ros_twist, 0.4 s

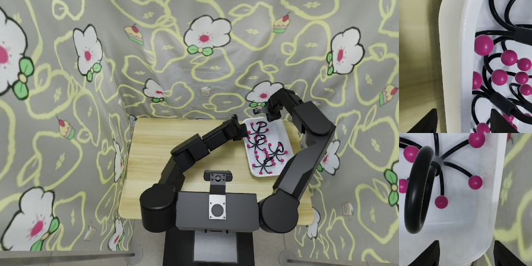R 556 -306 138, 8 -4 -100, 99 14 7, 44. L 458 -173 72, 4 -56 -83, 11 -82 56, 44. Camera -122 45 1209, 46 3 -89, 4 -100 -1

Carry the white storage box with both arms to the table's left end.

right_twist: {linear: {x: 0.000, y: 0.000, z: 0.000}, angular: {x: 0.00, y: 0.00, z: 0.00}}
right_gripper: {position: 0.045}
left_twist: {linear: {x: -0.001, y: -0.001, z: -0.001}, angular: {x: 0.00, y: 0.00, z: 0.00}}
left_gripper: {position: 0.044}
